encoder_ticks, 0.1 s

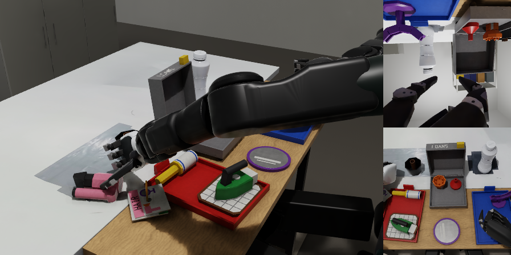R joints -38 -56 67 -44 -121 -5 27, 378 -116 142, 95 18 -26, -17 98 5, 31, tips 21 69 204, 17 120 203, 3 68 134, -20 76 137, -43 84 138. L joints -73 46 -105 37 74 -6 8, 610 347 23, 54 52 -66, 39 -85 -36, 42, tips 5 81 186, 9 144 182, 20 97 133, 42 104 129, 65 111 125. Camera 57 906 578, 45 -76 -48, -86 -51 1
1621,1413,2808,1551,667,1989,2360,31,21,69,204,17,120,203,3,68,134,-20,76,137,-43,84,138,1221,2568,853,2466,2887,1979,2137,42,5,81,186,9,144,182,20,97,133,42,104,129,65,111,125

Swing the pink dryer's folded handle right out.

1613,1508,2796,1544,677,1996,2420,39,21,69,204,17,121,203,3,68,134,-20,76,137,-43,84,138,1205,2583,856,2444,2883,1967,2127,31,5,81,186,9,144,182,20,97,133,42,104,129,65,111,125
